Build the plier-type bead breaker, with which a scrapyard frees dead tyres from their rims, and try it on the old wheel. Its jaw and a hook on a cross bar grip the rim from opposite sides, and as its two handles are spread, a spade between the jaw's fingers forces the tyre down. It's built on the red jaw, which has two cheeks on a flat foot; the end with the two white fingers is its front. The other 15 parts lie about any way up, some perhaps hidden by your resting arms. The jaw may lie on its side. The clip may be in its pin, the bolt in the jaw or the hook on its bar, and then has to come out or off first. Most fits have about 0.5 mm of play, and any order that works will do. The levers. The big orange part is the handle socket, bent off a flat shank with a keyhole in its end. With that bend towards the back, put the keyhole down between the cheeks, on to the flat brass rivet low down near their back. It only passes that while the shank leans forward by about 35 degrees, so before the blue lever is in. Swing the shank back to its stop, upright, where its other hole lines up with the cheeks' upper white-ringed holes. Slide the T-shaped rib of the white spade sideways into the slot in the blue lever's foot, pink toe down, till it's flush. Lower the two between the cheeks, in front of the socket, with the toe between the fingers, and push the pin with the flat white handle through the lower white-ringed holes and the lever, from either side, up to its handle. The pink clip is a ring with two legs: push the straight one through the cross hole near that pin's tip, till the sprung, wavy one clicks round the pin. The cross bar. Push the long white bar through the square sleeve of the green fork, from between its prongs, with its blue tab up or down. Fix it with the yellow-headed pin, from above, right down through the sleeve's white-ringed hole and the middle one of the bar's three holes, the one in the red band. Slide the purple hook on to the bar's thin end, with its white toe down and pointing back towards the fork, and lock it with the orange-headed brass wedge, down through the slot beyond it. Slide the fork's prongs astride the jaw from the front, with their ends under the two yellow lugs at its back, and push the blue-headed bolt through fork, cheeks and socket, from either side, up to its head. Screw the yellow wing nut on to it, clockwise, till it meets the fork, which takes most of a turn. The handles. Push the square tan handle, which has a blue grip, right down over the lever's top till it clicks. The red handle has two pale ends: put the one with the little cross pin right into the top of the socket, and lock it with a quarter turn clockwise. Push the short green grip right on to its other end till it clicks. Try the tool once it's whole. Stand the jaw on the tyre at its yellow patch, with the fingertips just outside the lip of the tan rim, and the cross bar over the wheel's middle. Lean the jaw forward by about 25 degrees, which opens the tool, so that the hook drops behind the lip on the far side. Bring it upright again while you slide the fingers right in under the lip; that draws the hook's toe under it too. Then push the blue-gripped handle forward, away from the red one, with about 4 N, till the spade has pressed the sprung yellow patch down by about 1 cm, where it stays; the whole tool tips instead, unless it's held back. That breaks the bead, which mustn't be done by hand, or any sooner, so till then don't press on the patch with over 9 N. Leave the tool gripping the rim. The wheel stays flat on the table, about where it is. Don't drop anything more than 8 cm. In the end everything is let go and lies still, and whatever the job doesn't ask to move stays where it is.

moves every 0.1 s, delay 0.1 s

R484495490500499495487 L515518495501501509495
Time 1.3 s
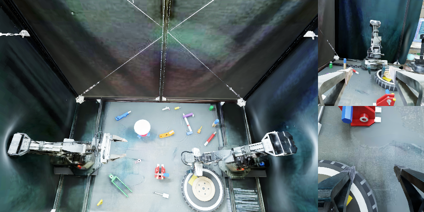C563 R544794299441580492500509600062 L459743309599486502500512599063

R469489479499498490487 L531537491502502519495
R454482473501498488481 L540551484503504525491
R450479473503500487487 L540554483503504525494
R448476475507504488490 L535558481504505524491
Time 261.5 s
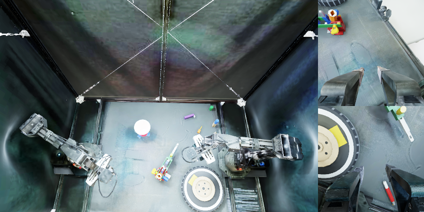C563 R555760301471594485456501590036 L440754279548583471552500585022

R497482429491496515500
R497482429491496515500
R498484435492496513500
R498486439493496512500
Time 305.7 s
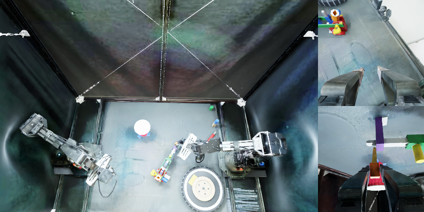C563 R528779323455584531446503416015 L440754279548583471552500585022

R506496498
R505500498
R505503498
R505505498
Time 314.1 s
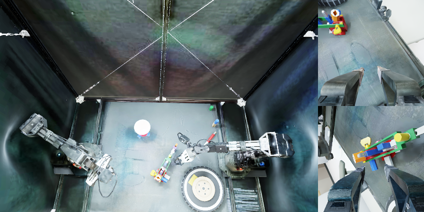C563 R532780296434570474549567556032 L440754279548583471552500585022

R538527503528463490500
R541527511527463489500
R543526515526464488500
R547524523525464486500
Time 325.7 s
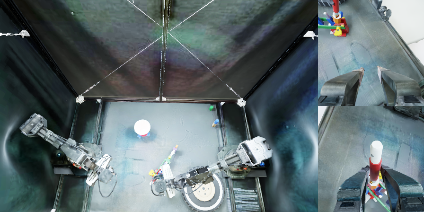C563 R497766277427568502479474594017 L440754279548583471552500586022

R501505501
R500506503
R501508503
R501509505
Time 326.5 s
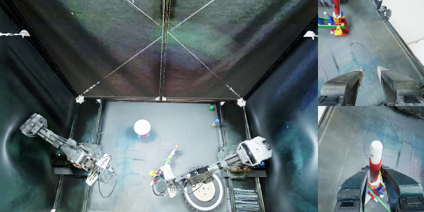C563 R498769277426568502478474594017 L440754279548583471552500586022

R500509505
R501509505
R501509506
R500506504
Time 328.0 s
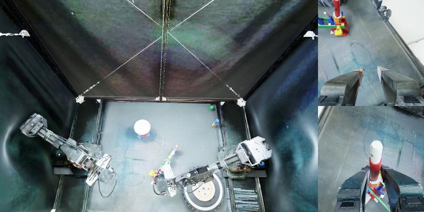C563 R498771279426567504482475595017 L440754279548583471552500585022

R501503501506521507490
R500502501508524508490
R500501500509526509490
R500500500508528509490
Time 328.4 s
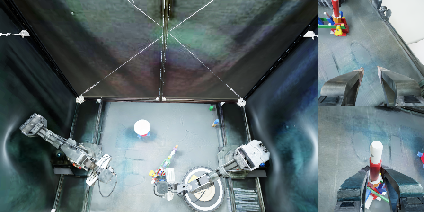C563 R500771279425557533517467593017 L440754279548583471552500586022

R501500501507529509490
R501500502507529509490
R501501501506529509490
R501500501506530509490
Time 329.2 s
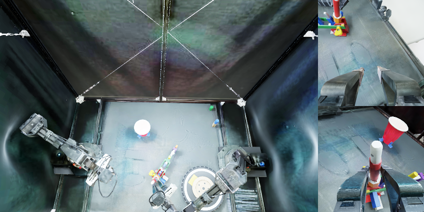C563 R502771277455533583576465555017 L440754279548583471552500586022

R501499502505530510490
R500498501505529510490
R502500502504527510490
R505500503503526510490
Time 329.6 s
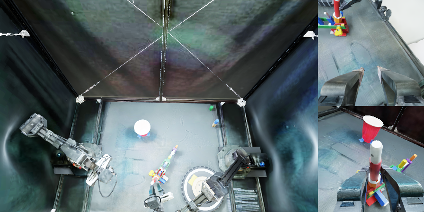C563 R503771275483522596593471523017 L440754279548583471552500586022

R504501502500517506490
R503501503499508504490
R502501502498503501490
hold
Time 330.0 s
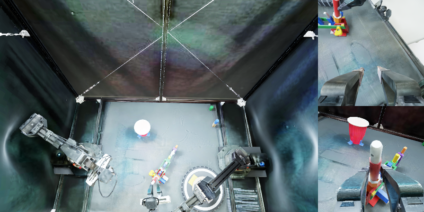C563 R504771275495520598597476510017 L440754279548583471552500586022

hold
hold
hold
R500501502
R500501502
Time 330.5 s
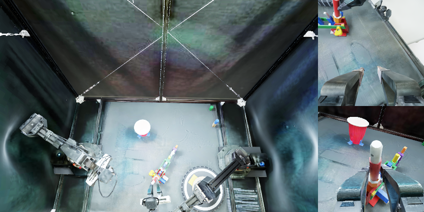C563 R504771275495520598597477510017 L440754279548583471552500586022

R500501502
hold
hold
R501501502499501500526
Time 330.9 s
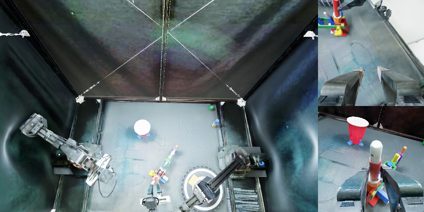C563 R504771275495520598597476510019 L440754279548583471552500586022

R501501501499501500526
R500499502499501500520
R500492503
R500491501
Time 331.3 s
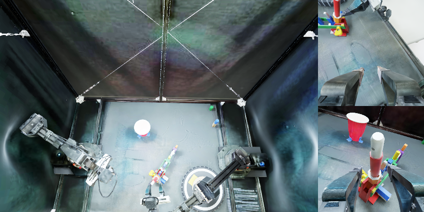C563 R504774275496521598596475509041 L440754279548583471552500586022

R500492501
R500492500
R498481491498494500500
R497471481496488497500
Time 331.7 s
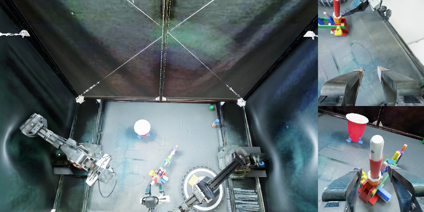C563 R504772275496521598596475510041 L440754279548583471552500586022

R497464474495484496500
R499464467496482495500
R503465465497482494500
R506465468497483495500
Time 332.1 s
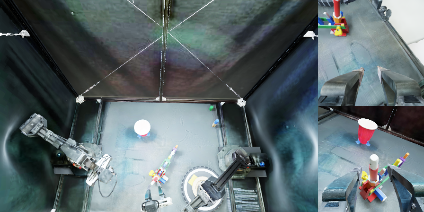C563 R502760268480527594591470528041 L440754279548583471552500586022

R522464470497487497500
R536464472498491498500
R552465475499495499500
R561468479
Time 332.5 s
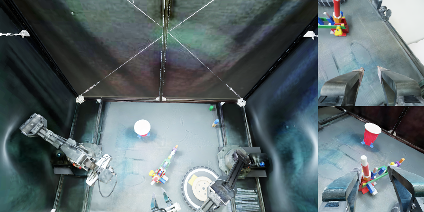C563 R512747260470530591586468539041 L440754279548583471552500586022

R558482498499503501500
R553495517499508502500
R544511541499513502500
R539521556499517502500
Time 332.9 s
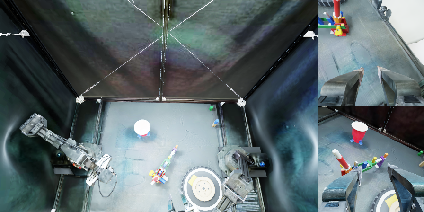C563 R531743263476531592590473533041 L440754279548583471552500586022

R535526565499519503500
R535528568499520502500
R536529566499519502500
R536530565499519502500
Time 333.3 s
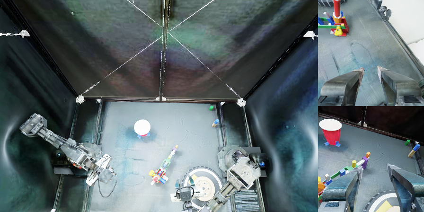C563 R542751285496532595597479511041 L440754279548583471552500586022

R536530564499519502500
R537530565499520502500
R538530565499520502500
R538531564499520502500
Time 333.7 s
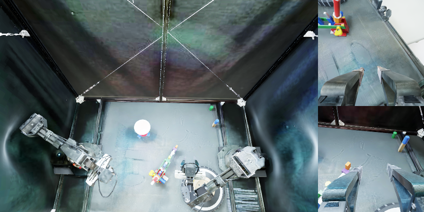C563 R555761310519536592598487485041 L440754279548583471552500586022

R538531564499520502500
R538531563499520502500
R538531563498520502500
R539531563498520502500
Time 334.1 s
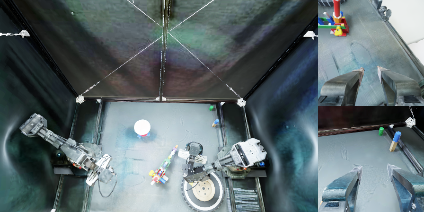C563 R564769328536539585593492465041 L440754279548583471552500586022

R539531563498519502500
R539530563499519502500
R539531562498519501500
R539532561498520501500
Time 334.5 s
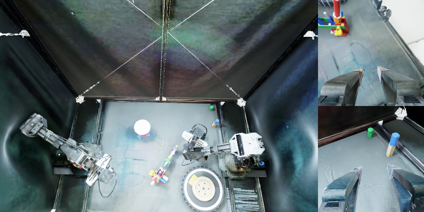C563 R576779353553545572581498441041 L440754279548583471552500586022

R540533561497520501500
R540533560497520501500
R537533560497519502500
R535532559497519502500
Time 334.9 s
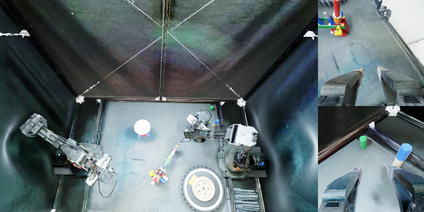C563 R588788374566550556564500423041 L440754279548583471552500586022

R532530554497518502500
R530528548497516502500
R520521530497510501500
R512516516497505499500
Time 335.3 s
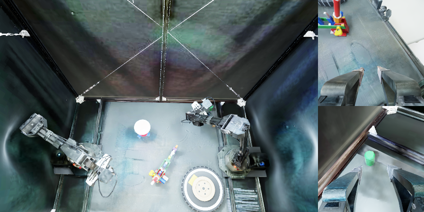C563 R595794389573553544550502414041 L440754279548583471552500586022

R505511505498502498500
R502509500
R503508498
R503508498
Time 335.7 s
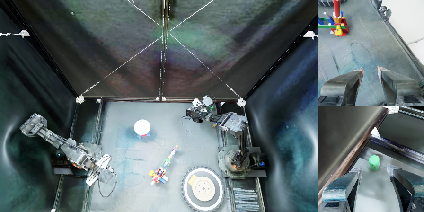C563 R595795390573553543550502413041 L440754279548583471552500586022

R503508497497500498500
R503508497498501498500
R502506498
R502504498
R501502498
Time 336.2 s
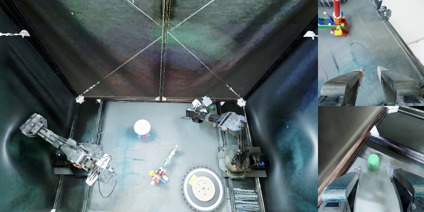C563 R596797390574553542550500413041 L440754279548583471552500586022

hold
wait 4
R506506505500512500500
R513512511501524500500
R516515512501524500500
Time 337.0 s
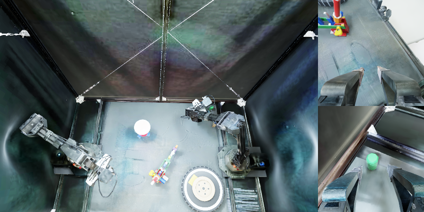C563 R597799391579552533539499408041 L440754279548583471552500586022

R516516510501519501500
R512516506501510501500
R510515505501504501500
R505510503
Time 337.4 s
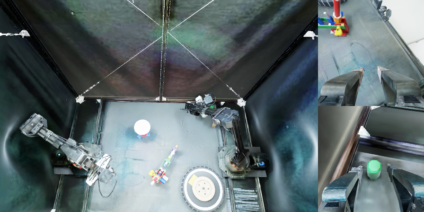C563 R602805393583552519522500402041 L440754279548583471552500586022

R502504503
hold
hold
hold
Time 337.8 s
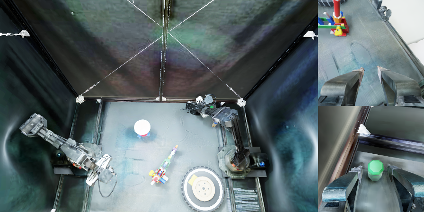C563 R602806394583553519523500403041 L440754279548583471552500586022

hold
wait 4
R500499499500500500460
R500500499500500500460
R500500499500500500474
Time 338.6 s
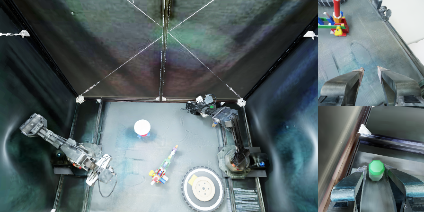C563 R602806394583553519522501403023 L440754279548583471552500586022

R499500499500500500479
R500499499500500500479
R500499500500500500479
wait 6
R497486497499500500490
R495473494498499501490
R479471490492493504490
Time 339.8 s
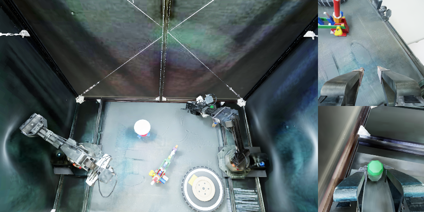C563 R602802393583553518522499402023 L440754279548583471552500586022

R465476487486487506490
R445486480477478509490
R432491478473472512490
R425493475472468513490
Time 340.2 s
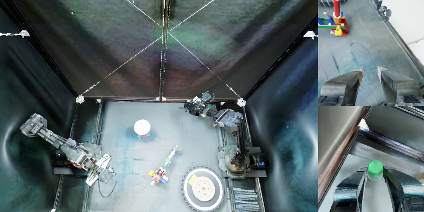C563 R590796386574564519544475414023 L440754279548583471552500586022

R423492473472466514490
R424490469474465514490
R425488467476464514490
R427486463478462514490
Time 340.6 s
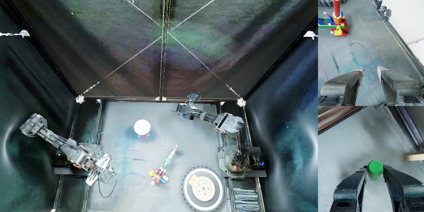C563 R568793376556581520578458453023 L440754279548583471552500586022

R429483461479461514490
R431480458481461514490
R432479456482460514490
R434476453484459514490
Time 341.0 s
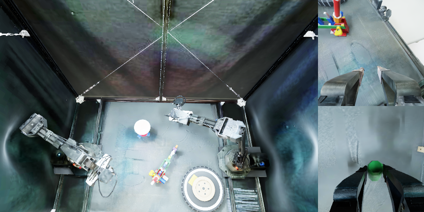C563 R549789364535592518593463507023 L440754279548583471552500586022

R436474450485458515490
R440471447487458516490
R442469445488459516490
R446466443489458516490
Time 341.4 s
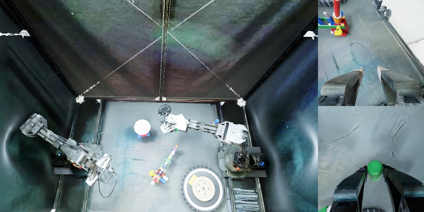C563 R532782349514598512579482558023 L440754279548583471552500586022

R448465441490458517490
R451462438491458518490
R455461438492459518490
R459458434493458519490
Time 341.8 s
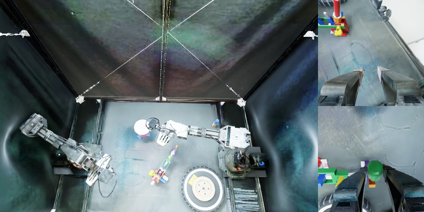C563 R515773329493600500534503594023 L440754279548583471552500586022

R462456434494459520490
R466454432494460521490
R470452431495460522490
R475450431496461523490
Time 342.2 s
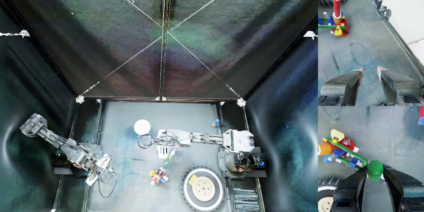C563 R505763311479597488489510599023 L440754279548583471552500586022

R478448430496461523490
R483447429496462524490
R487446430496463524490
R487457434496468523490
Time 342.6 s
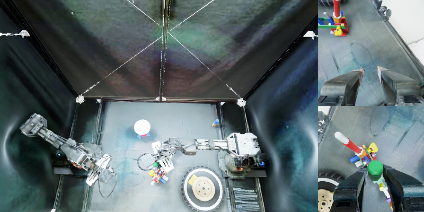C563 R499750289467590471443505582023 L440754279548583471552500586022

R486467437497473521490
R481492449497483514490
R477510458497491509490
R480515472497496505490
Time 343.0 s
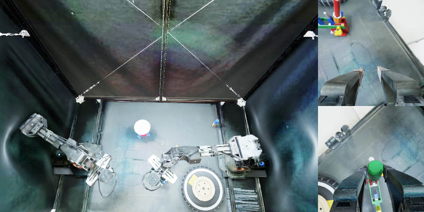C563 R493747273461584462425495566023 L440754279548583471552500586022

R485510481498499503490
R491503487498499502490
R494501489
R495499491
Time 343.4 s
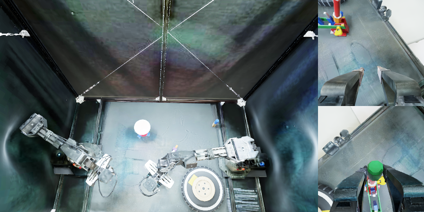C563 R491750270460583461425495566023 L440754279548583471552500586022

R495498491498499502490
R495497491498499502490
R495497491
R497496492
R498497494
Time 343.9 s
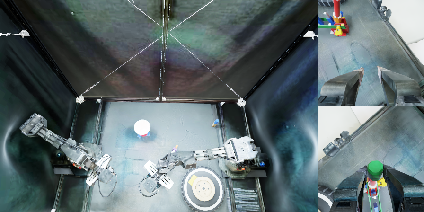C563 R490750269460582460424495565023 L440754279548583471552500586022

R498497498
R498498499
hold
hold
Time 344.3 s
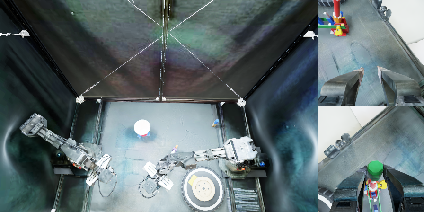C563 R490749268459582459424494565023 L440754279548583471552500586022

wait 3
R501504501
R501508500
R502514502501501499490
R504518502
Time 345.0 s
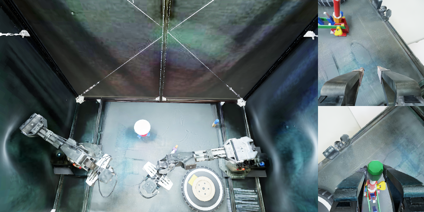C563 R489750268458581459424494565023 L440754279548583471552500586022

R505514502
R504509501
R504504501
R504504501
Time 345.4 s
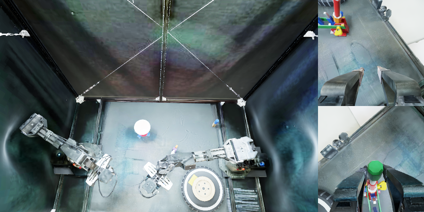C563 R489753268458582460425494566023 L440754279548583471552500586022

R504503501
R504503501
R503502500
R502500501
R502498500
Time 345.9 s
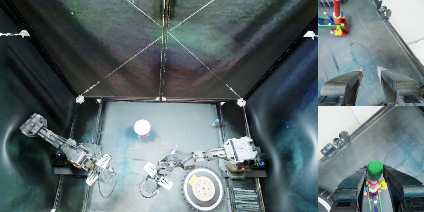C563 R490754269459582460425494566023 L440754279548583471552500586022

R501497500
R501497499
R501500498
hold
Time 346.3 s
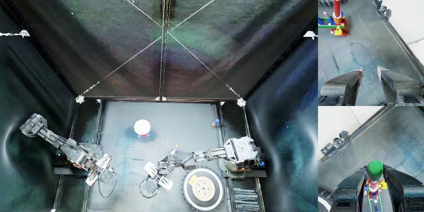C563 R490754268459582460425494565023 L440754279548583471552500586022

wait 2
R501501500
R501502502
R501503502
R501503503
R500504503
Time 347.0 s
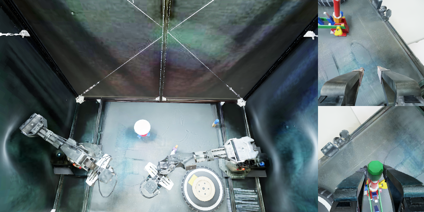C563 R491755269459582460424494565023 L440754279548583471552500586022

R500505504
R501506504
R502510504
R501510505
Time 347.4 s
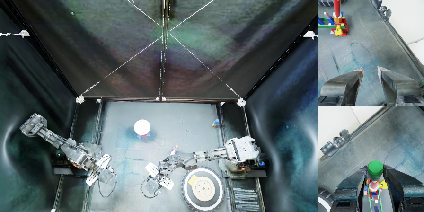C563 R491756269459582460424493565023 L440754279548583471552500586022

R501509505
R501508506
R500507505
R501510506
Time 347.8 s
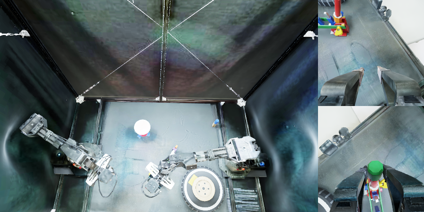C563 R492757269458582460424493565023 L440754279548583471552500586022

R501513507
R502514508
R502516507500501497490
R501514506
